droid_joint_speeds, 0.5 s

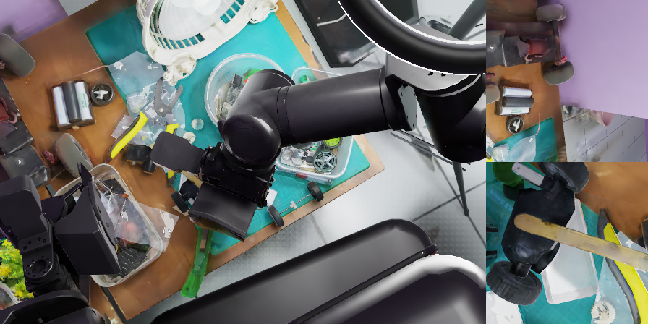R joints -49 -13 93 -68 -104 54 -42, 325 -21 13, 0 0 -100, 61 -79 0, 15. L joints 14 13 -2 -123 11 55 -3, 465 213 180, 80 -16 -59, -19 -98 0, 105. Camera 168 58 1246, 16 -9 -98, -51 -86 0

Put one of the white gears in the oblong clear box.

[-0.14, -0.33, -0.17, -0.57, -0.48, 0.19, -0.50, 1.00, 0.00, 0.00, 0.00, 0.00, 0.00, 0.00, 0.00, 0.00]
